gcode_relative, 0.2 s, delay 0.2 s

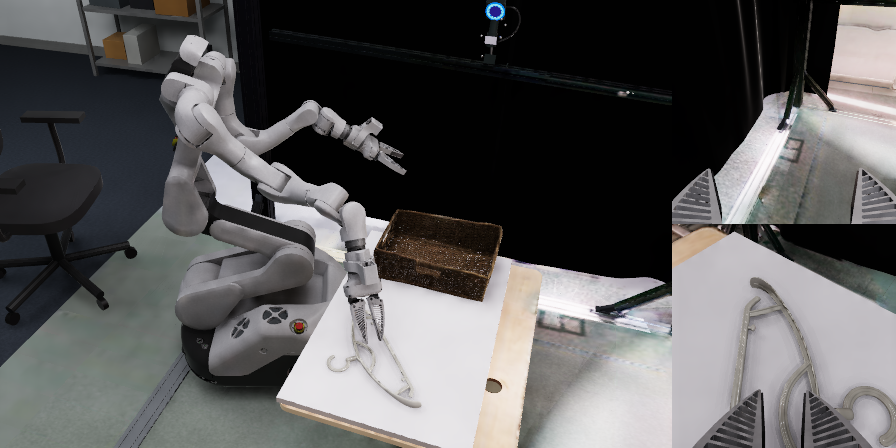R 383 -637 66, 19 -57 -80, -95 -32 1, 34. L 520 224 127, 86 0 -52, 0 -100 0, 118. Base. Camera 304 -1860 1272, -1 83 -56, 100 2 0

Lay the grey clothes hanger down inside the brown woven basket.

T1 G91 G1 X0.4 Y-1.4 Z-4.6 A0.6 B0.2 C-0.1 S34.4
